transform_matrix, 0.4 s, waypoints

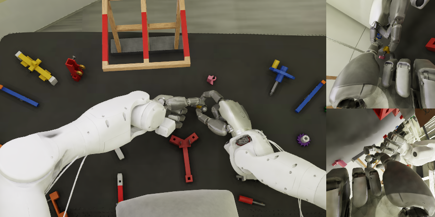R 500 -68 75, 37 77 -51, -92 39 -8, 20, tips -46 -77 195, -45 -105 196, -28 -73 99, -8 -77 94, 10 -85 84. L 499 -64 75, 0 -98 -19, 15 18 -97, 40, tips -51 69 196, -51 119 194, -28 77 99, -7 79 94, 11 85 83. Camera 170 35 1015, 32 1 -95, 2 -100 0
right matrix: -0.137 -0.918 0.373 0.500 -0.501 0.389 0.773 -0.068 -0.854 -0.081 -0.513 0.075; gripper: 0.020; thumb: -0.046 -0.077 0.195; index: -0.045 -0.105 0.196; middle: -0.028 -0.073 0.099; ring: -0.008 -0.077 0.094; little: 0.010 -0.085 0.084
left matrix: -0.988 0.151 0.004 0.499 0.024 0.185 -0.982 -0.064 -0.149 -0.971 -0.186 0.075; gripper: 0.040; thumb: -0.051 0.069 0.196; index: -0.051 0.119 0.194; middle: -0.028 0.077 0.099; ring: -0.007 0.079 0.094; little: 0.011 0.085 0.083

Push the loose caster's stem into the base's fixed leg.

right matrix: -0.137 -0.918 0.373 0.500 -0.500 0.389 0.774 -0.068 -0.855 -0.080 -0.512 0.075; gripper: 0.000
left matrix: -0.989 0.150 0.005 0.500 0.023 0.185 -0.982 -0.066 -0.148 -0.971 -0.187 0.074; gripper: 0.020; thumb: -0.046 0.079 0.192; index: -0.047 0.108 0.191
